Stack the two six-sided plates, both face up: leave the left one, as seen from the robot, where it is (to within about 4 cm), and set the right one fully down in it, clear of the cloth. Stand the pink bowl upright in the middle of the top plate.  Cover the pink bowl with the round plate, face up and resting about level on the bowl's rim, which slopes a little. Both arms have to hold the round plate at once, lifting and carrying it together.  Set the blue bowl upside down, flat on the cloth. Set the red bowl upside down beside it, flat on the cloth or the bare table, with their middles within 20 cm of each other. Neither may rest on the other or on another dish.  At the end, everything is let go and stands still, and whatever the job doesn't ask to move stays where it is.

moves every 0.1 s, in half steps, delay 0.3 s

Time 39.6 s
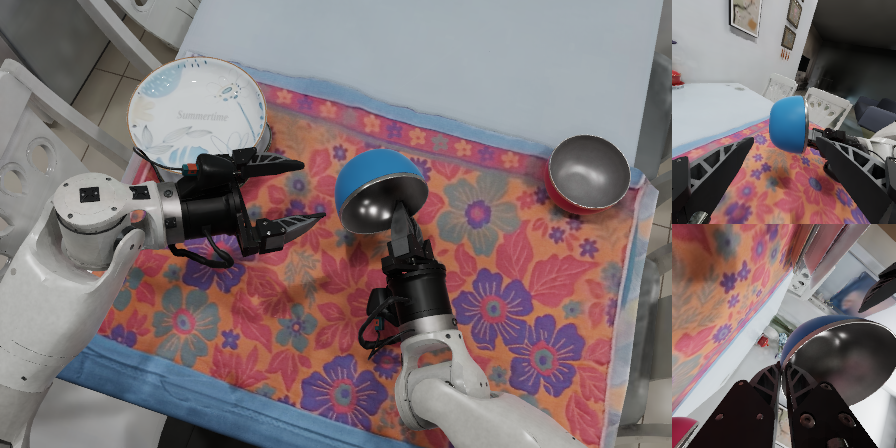C571 R525698329483502599443418492003e588664219 L493681326593526525531475408082e398683242

L512506502
L525510504
L542516507
L552518510
L553518510
L552516512
L538512509
L522508505
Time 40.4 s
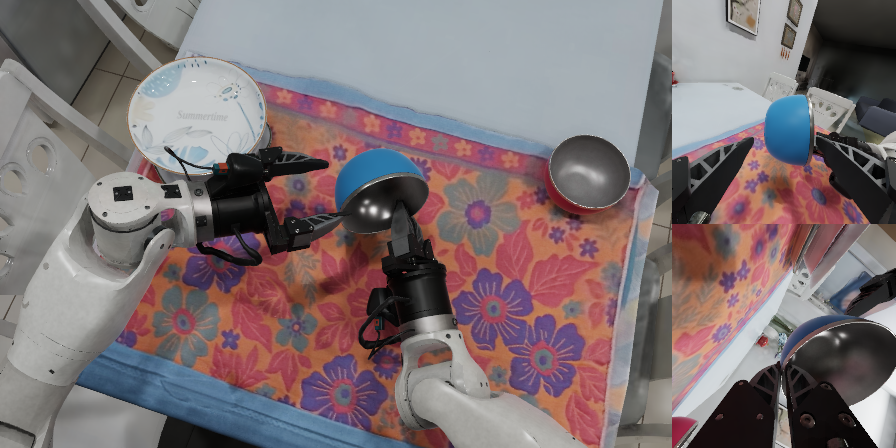C571 R525698329483501599443418492003e588664219 L502684328593526525532475408082e403685245

L509506505
L504504502
hold
hold
hold
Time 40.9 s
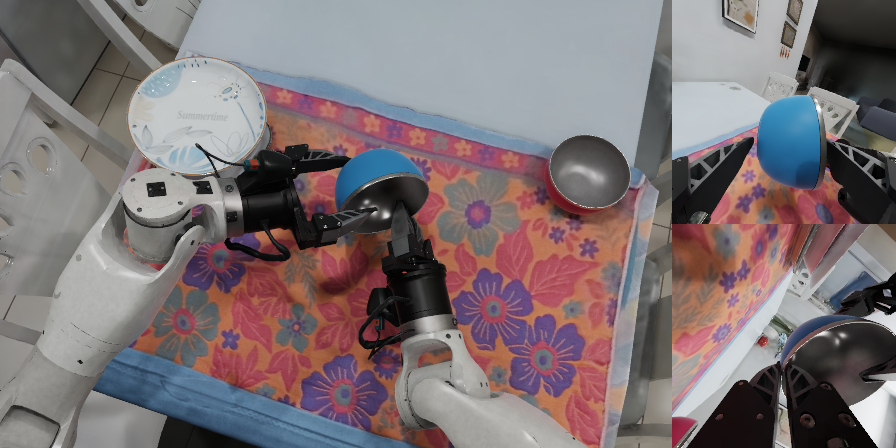C571 R525698329483501599443418492003e588664219 L509686330593526525531475408082e408686248

L501502498500500500460
L501500498500500500460
L500500500500500500460
L497502501500500500460
L497502501500500500460
L497500501499500502460
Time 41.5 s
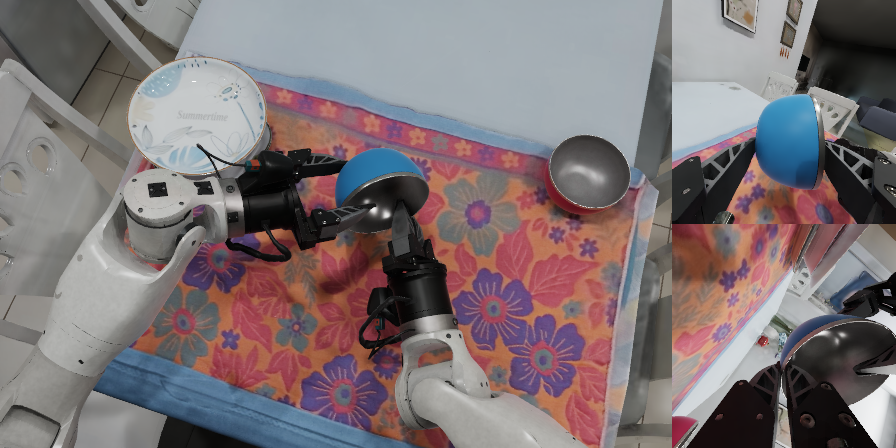C571 R525698329484501599443418492003e588664219 L510686330593526525531475408067e408686248

hold
hold
hold
R498500499500500500527
R501500498500500500527
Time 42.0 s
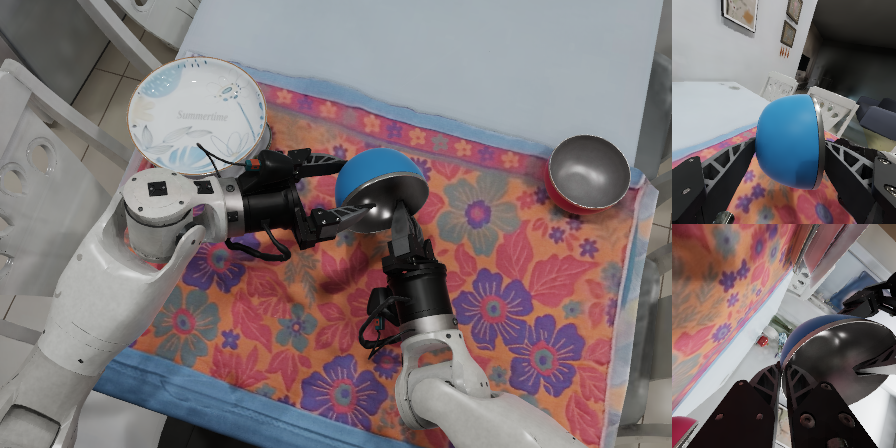C571 R525698329483501599443418492003e588664218 L510686330593526525531475408067e408686248

R503502486497500501518
R506504476
R514504453493504501500e514500453
R521502436488506501500e520494438 L500500500503500499490
R546500439473514504500 L503508499520504509490
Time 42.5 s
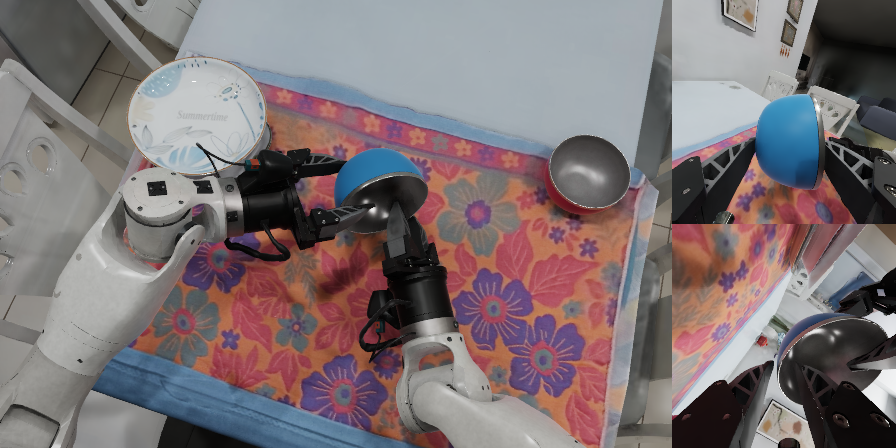C571 R525697327483501599443418491028e589663217 L509686330593526525531475408067e408686248

R569494451460522506500 L506516497534506516490
R590480480453526507500 L522524493555512525490
R603476503447528506500 L532532495571516533490
R614468525450528505500 L540536494576516536490
R614470536450528505500e508472518 L543536496580516536490
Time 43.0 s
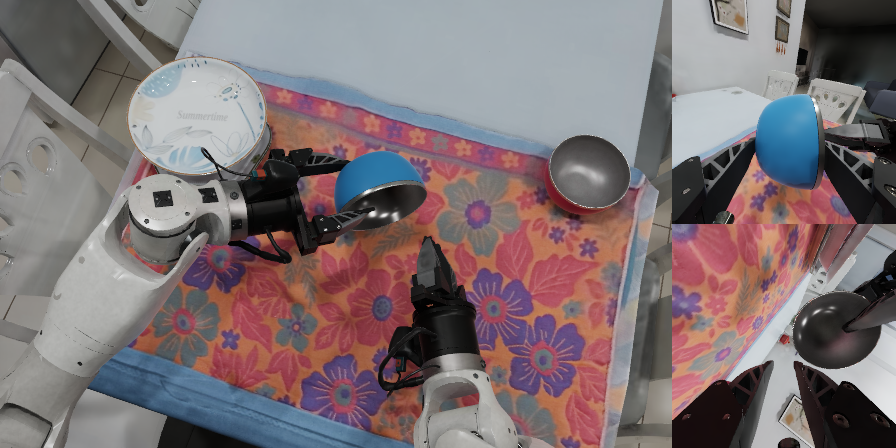C571 R538698314496526597446418519028e595655206 L510689330591530528530497405067e406685249

R619474545451530503500e497492544 L544538494578518537490
R619480550451532503500 L542538498578516537490
R617490553448532504500 L538542500578516537490e516502513
R614496554448534504500 L538546497576516536490e519506510
R600510547450532505500 L531546496562514529490
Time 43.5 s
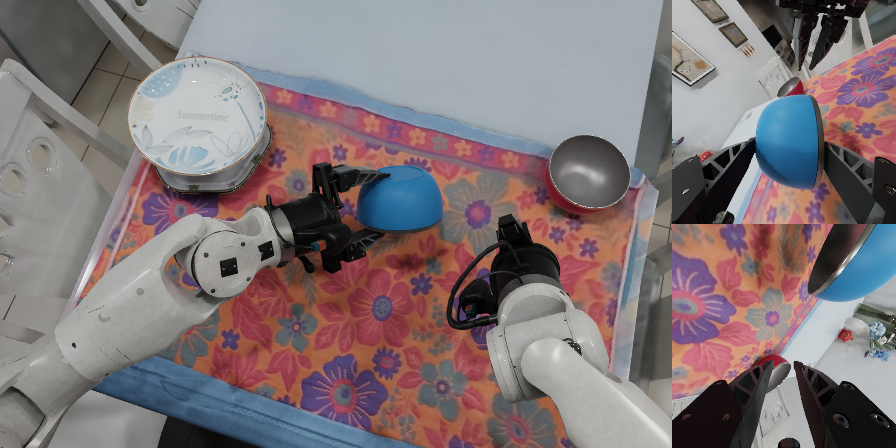C571 R566696319515571569461440570028e598646211 L520699330584536541505570428067e403681255

R587524540452530506500 L524548497549512524490
R564530525461524504500 L513542500528506515490
R542526515471520503500 L508534498511502506490
R522516505484512500500e477474540 L504520500
R509506500495504502500e497472514 L503512499
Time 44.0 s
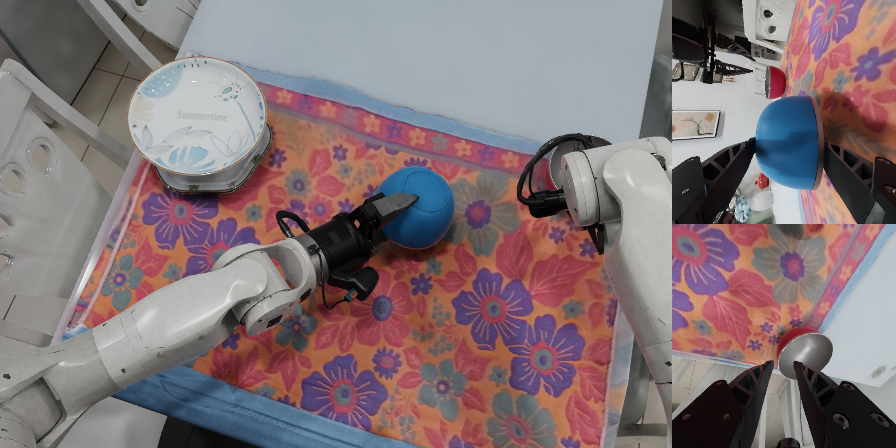C571 R590700330524594524485479597028e589644237 L527710331580531551475595480067e407681258

R510500498 L501506498
R505500498 L502502496
L503500495
L503502495
L502502496
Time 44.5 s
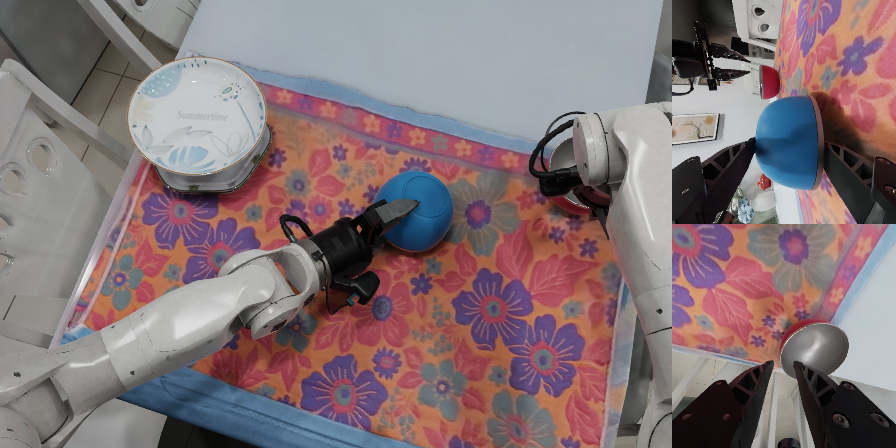C571 R594703332525596513491489599028e584640245 L528714331580531552474595483067e409682258

L502500496
L502500496
L502500496
L502502496
L502502496
hold
R503514499 L501504498497500505516
R507528499 L499508497493500510516
R512548499 L496512495491500513513
R515562501 L494510494490500515500
R515560501 L489508492490500515500
R512552502e487504511 L485504490493500512500
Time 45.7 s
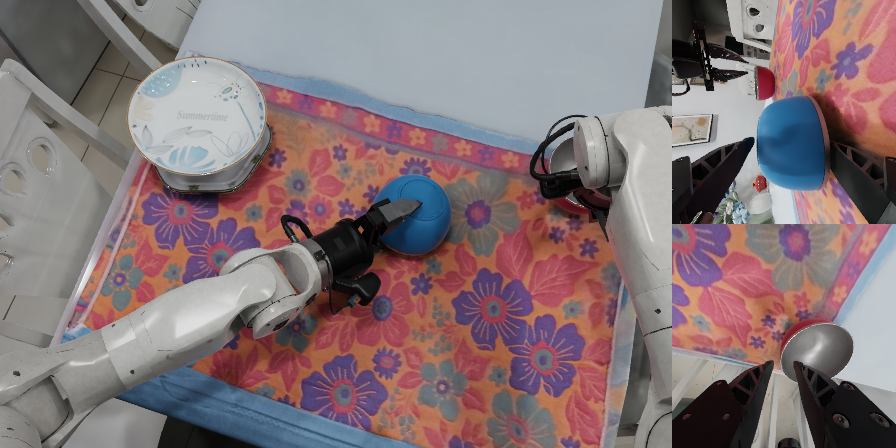C571 R595706332524596513491489599028e583641245 L527716330578537551469593480081e409681259

R508532502e493496510 L480502487495500509500
R510514498 L476500485496500507500
R504504502 L473500483
L474498481
L468492479
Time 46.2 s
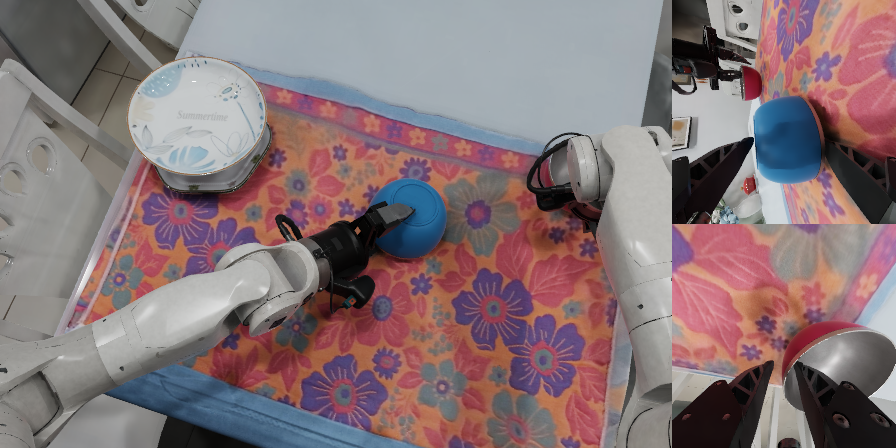C571 R598718333524596512491489599028e581643247 L523718328573549548459587474082e406679260

L465484477
L472482480
L480484482
L489490492
Re501490503 L495498497
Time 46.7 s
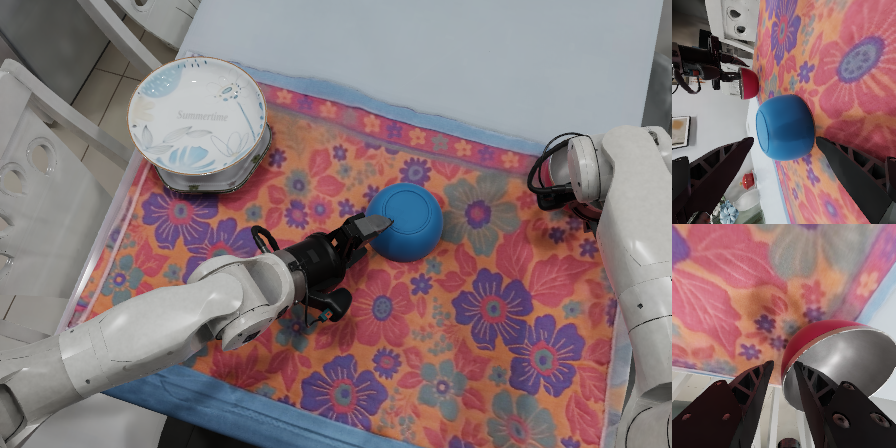C571 R598718333524596513491489599028e581643247 L515716323572550547458587473082e398676257

Re501490503
R506496501
R504496500
hold
hold
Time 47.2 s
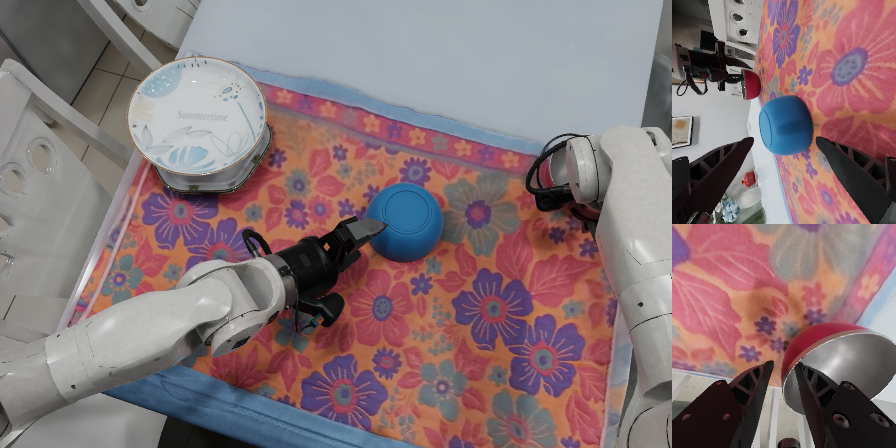C571 R598719333524596512491489599028e581642248 L513714321573550547458587473082e395675256

hold
hold
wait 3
R500500500500500500471 L496492498489496494500
R500500500500500500471 L492482498481490490500
R500500500500500500485 L483464498466482479500
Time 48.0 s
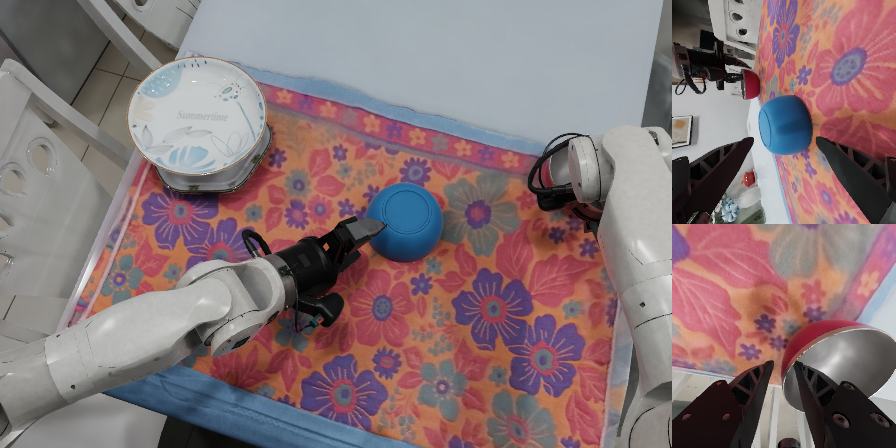C571 R598718333524596513491489599028e581642247 L513714321573550547458587473082e395675255

L478450495450476471500
R500498500 L468442501443476467500
R497496501 L465438502440476463500
R491480500503500499497 L457440509440476463500
R486464501505498498497 L457440509440478463500
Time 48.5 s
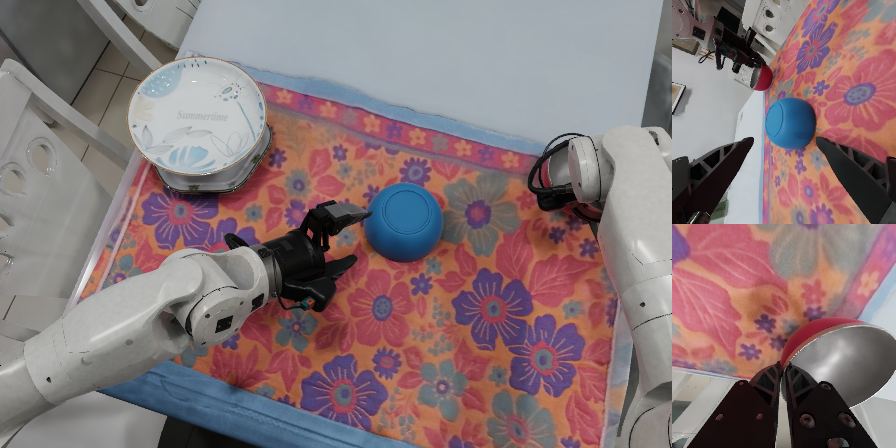C571 R598718333524596513491489599003e581642247 L509706320575552541480577440082e392675252

R461448504520488497497 L456444515440478463500e505518469
R439438504531482496497e556476437 L459448517439478461500e517528468
R412446498542474498497e557486424 L463456519439480458500
R399454498550470495497 L468460521440482459500
R388472492552468496497 L480472521450484466500
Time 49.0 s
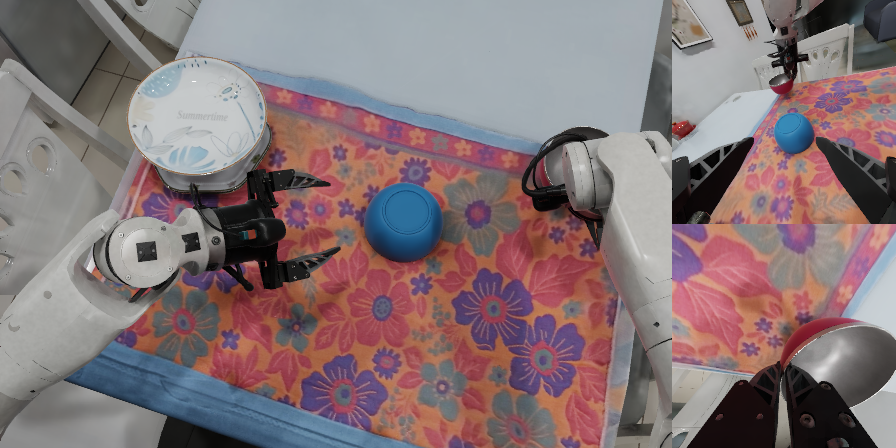C571 R593710333526594523488480597003e587640241 L498690321585544529517530406082e391676246

R382480491552468496497 L491480518461488472500
R382490487550470495497 L498490512477492483500
R383496485548470494497 L500498509490496493500
R384502483548470496497 L503498504
R386504484549470497497e486558479
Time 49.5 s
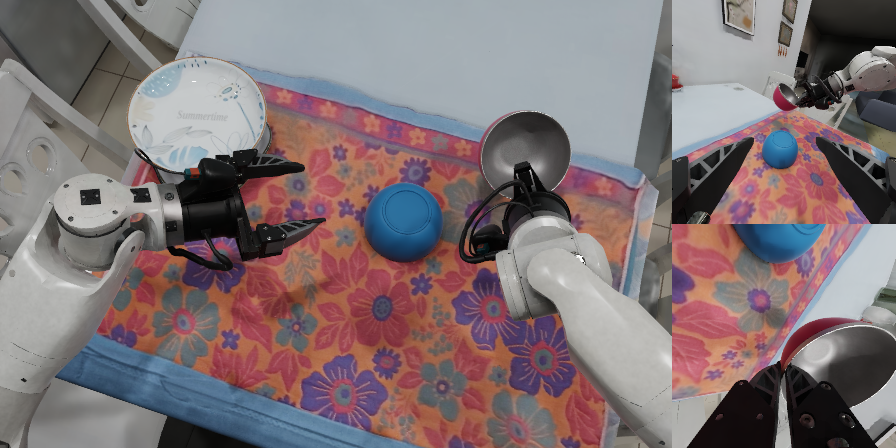C571 R568699334518569570463439570003e596641224 L493682325593528524531478407082e397682242

R390508484549470497497e477568483
R396514483548472496497
R418514483541476495497
R431516486536478497497
R459510492524488497497e475544491
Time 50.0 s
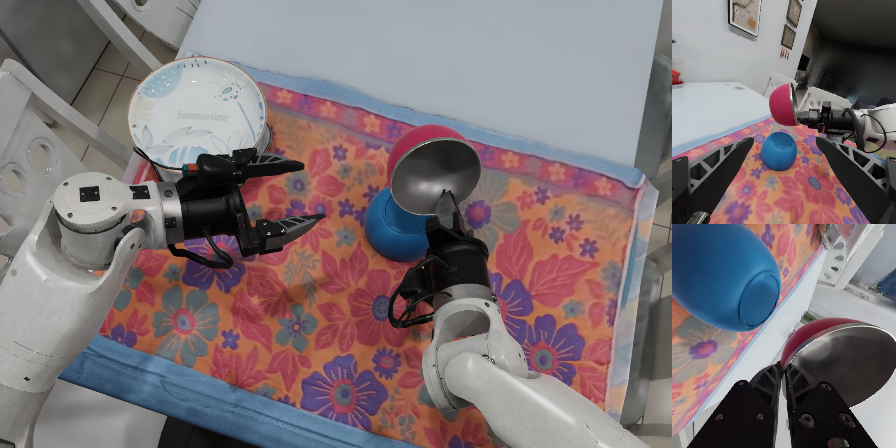C571 R541696332499530595447419525003e594652219 L493681326593526524531475408082e398683241

R474512493513494498497e480536487
R492504498506498501497
hold
hold
hold
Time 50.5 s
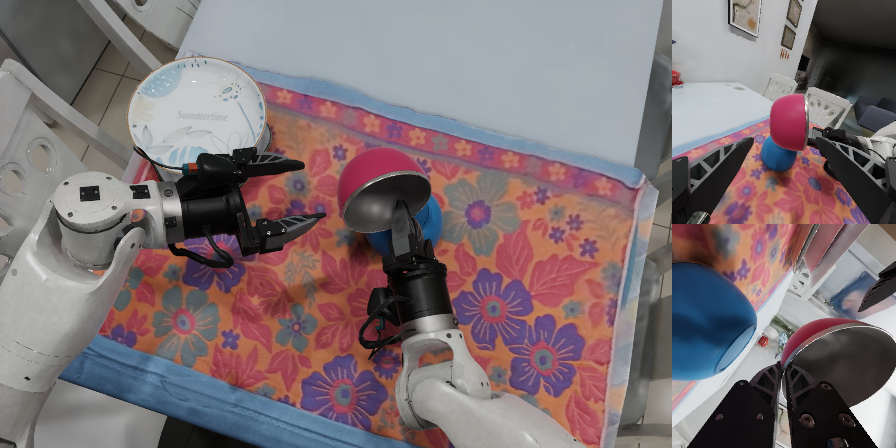C571 R525698329483502599443418492003e588664218 L493681326593526525531475408082e398683242

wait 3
L512504502
L525508504
L542512507
L553514510
L555514511
L552514512
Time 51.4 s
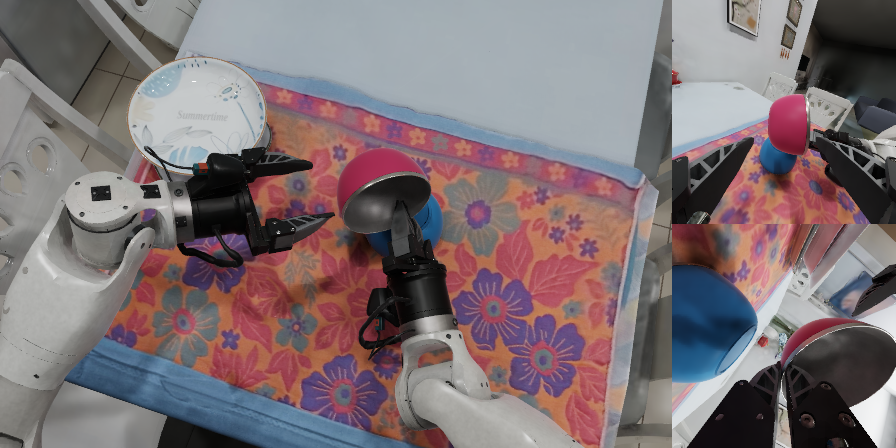C571 R525698329483501599444418492003e587665218 L497682327593526525531475408082e401684243

L536510510
L521504507
L509502505
hold
hold
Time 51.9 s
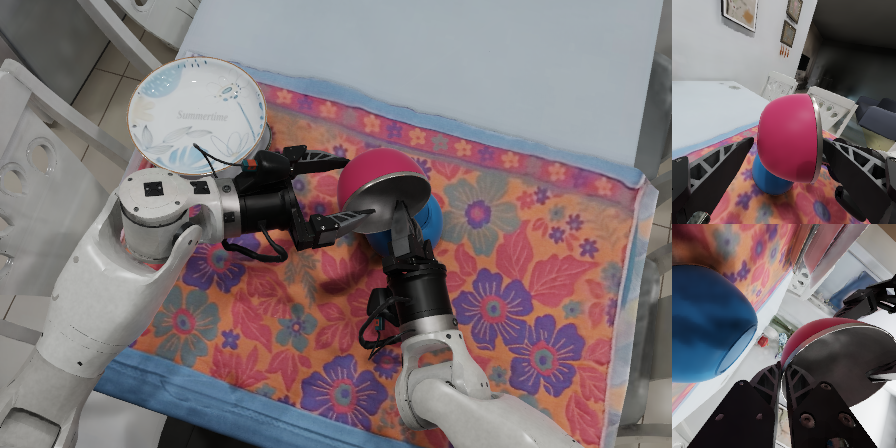C571 R525698329483501599444418492003e587665218 L509686329593526524531474408082e409687247

hold
L500500500502500501460
L500500500500500500460
L500500500500500500460
L499500502500500500460
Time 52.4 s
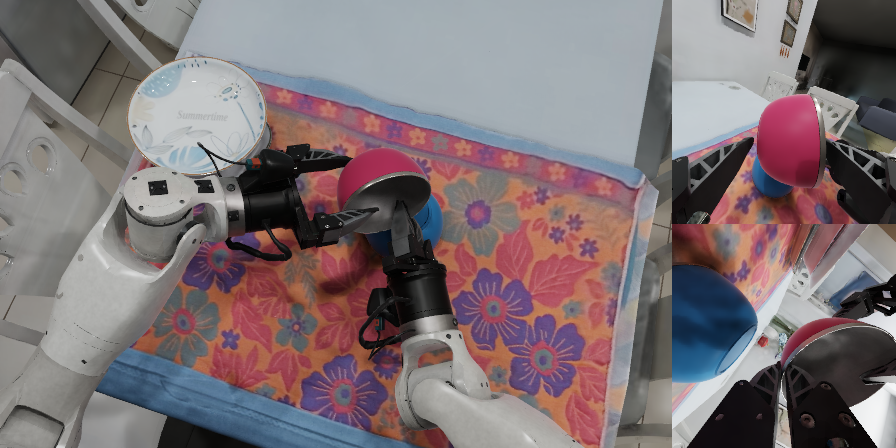C571 R525698329483501599444418492003e587665218 L510686329593526525531475408075e409687248

L499500502500500500460
L499498502500500500460
hold
hold
R498500499500500500527
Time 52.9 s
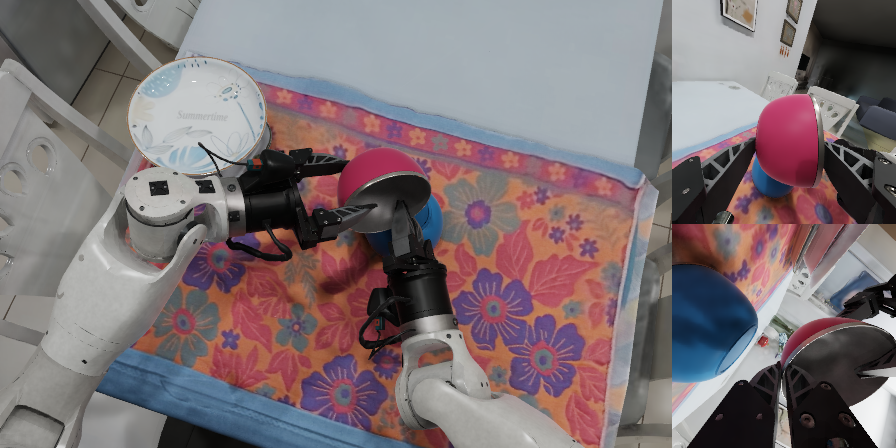C571 R525698329483501599444418492003e587665217 L510686329593526524531475408068e409687248

R499500497500500500527
R503500486498500499519
R505502473
R516504454e512500452 L498500499
R522504442e517496439 L498500499503500499490
R552506453 L489504492520504509490
R570502472 L481510485536506517490
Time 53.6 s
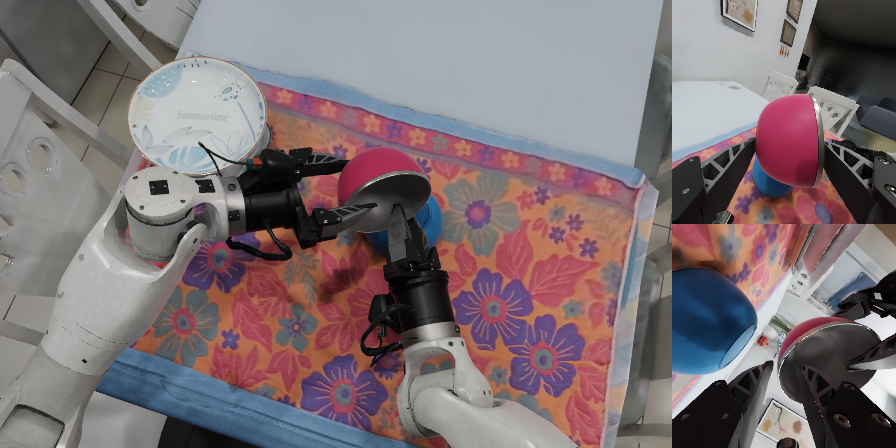C571 R525697327483501599443418491029e588664216 L510686330593526524531475408068e409687248

R586502496 L475520471558512527490
R585502511 L470528459574516535490
R568502516e506490480 L471534453578516537490
R545504513e500500487 L475536450578518537490
R522504505 L477542449578518537490
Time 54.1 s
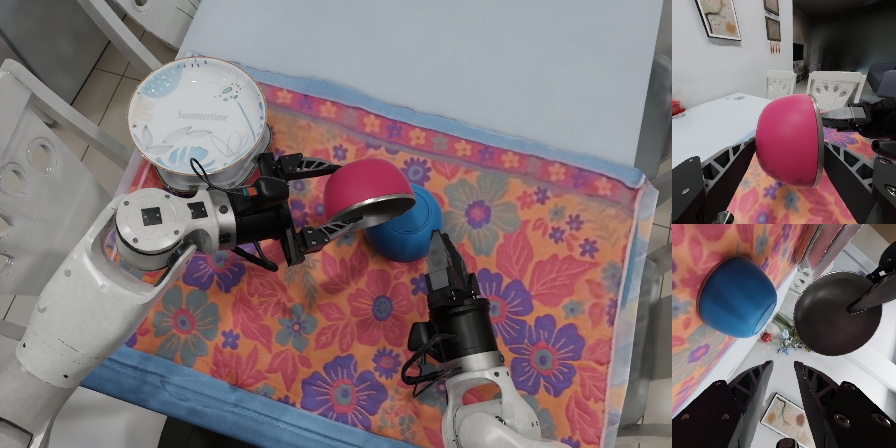C571 R538697317482502598444418491029e594658203 L506688328591530529529505404068e401683246

R512504502 L481544451579516538490
R504504500 L485550451578516537490e468476462
R504504500 L487552457574518535490e479484468
R504504500 L489556465557514528490
L491556475543510521490
